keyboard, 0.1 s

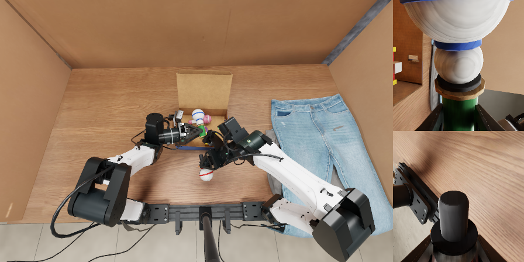R 23 666 128, -66 72 -19, 64 68 36, 30. L 4 664 254, 96 21 19, 20 -98 5, 25. Camera 826, -1 93 36, 100 1 0

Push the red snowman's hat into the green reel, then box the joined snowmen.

R> d3 f1 w8 k3 e1 l3 x11 L> x11
